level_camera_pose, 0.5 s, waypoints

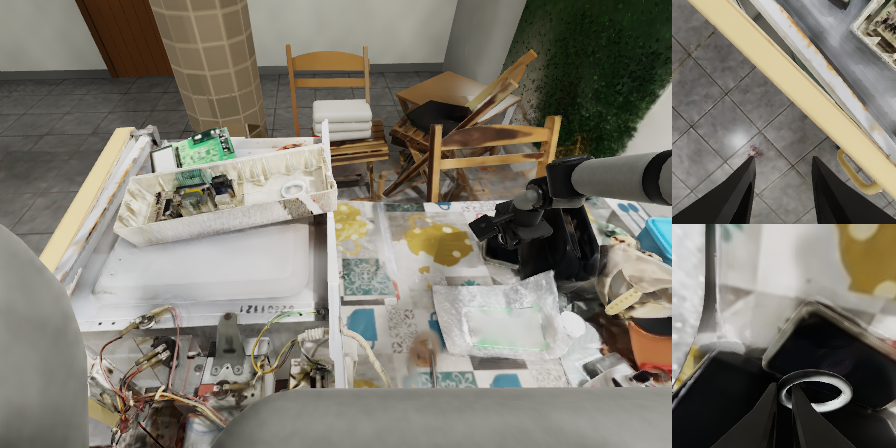R 398 568 484, 14 99 4, -23 -1 97, 9. L -427 219 347, 20 94 27, 79 0 -62, 36. Base. Camera 649, 0 72 69, 100 -1 0
R600642371514599504477499597009 L393555337520594527579500438036 B500500500

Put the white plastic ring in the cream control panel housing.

R570604363516599502474503596000 L393555337520594527579501438036
